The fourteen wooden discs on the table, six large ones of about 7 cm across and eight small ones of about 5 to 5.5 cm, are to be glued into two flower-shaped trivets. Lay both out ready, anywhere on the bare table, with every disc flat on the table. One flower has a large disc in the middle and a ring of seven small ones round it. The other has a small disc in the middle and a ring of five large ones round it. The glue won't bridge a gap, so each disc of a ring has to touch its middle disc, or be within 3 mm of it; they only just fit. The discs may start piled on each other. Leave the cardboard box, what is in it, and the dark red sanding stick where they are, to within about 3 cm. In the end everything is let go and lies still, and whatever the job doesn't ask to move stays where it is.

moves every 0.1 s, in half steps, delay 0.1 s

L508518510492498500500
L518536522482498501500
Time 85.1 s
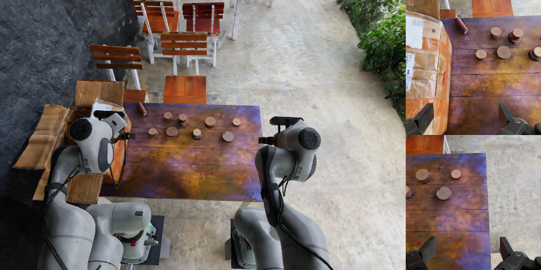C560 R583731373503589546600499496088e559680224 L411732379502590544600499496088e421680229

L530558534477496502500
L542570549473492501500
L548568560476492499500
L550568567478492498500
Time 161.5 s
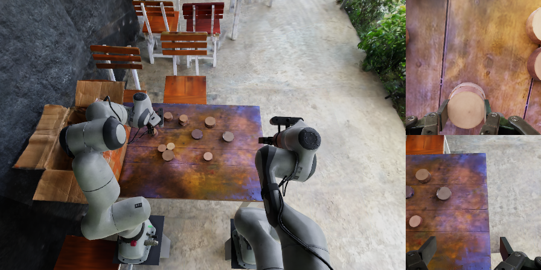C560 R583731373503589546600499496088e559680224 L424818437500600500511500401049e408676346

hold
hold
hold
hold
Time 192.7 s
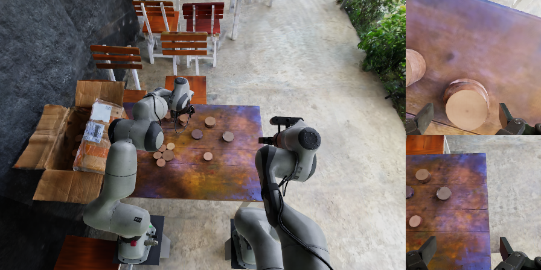C560 R583731373503589546600499496088e559680224 L472818462500600500596501529088e437697361

L504500499500498498460
L504500499500498498460
L504500499500498498460
L504500499500498498460
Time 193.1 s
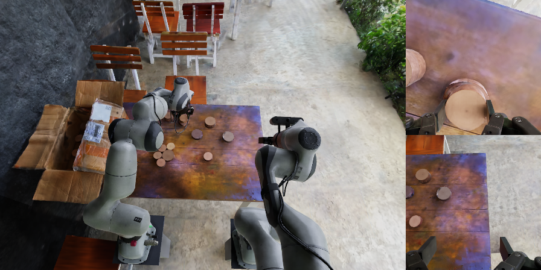C560 R583731373503589546600499496088e559680224 L472818462500600500596500529056e437697361

L502502498500500500460
L502502498500500500460
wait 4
L500490498
L500478498
L497462483500496500490
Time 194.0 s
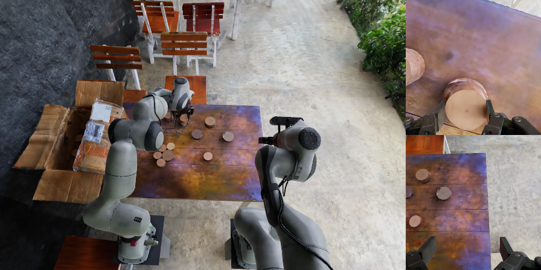C560 R583731373503589546600499496088e559680224 L473818462500600500596500529056e437697361

L493446470500494500490
L485446440500490500490
L478454410500486502490
L473466393500484502490
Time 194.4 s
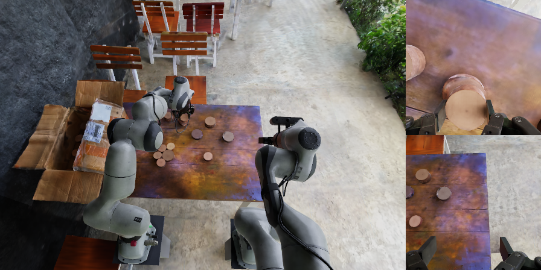C560 R583731373503589546600499496088e559680224 L474814460501600499595499531056e437694359

L471476383502482502490
L468480378502482502490
L467482376502482502490
L470480401502486502490
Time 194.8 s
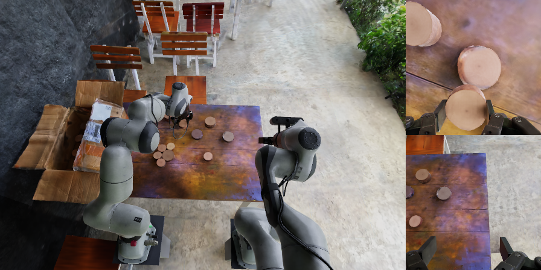C560 R583731373503589546600499496088e559680224 L472814446501600498593500537056e436684353

L472478403504486503490
L472478403504486503490
L473480395504484501490
L476480412504486501490
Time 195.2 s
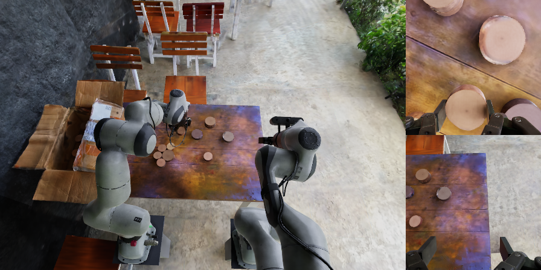C560 R583731373503589546600499496088e559680224 L470814434501600498590500543056e435677347

L475478408504486503490
L474478403504486503490
L473478395504484503490
L478478412506486501490
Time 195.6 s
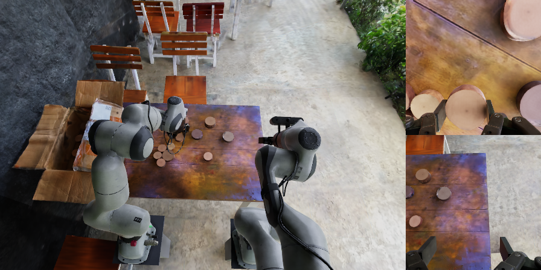C560 R583731373503589546600499496088e559680224 L468815422501600497588501548056e434671341

L474478410506486501490
L475478406506486501490
L473478395506484501490
L476478414506486501490
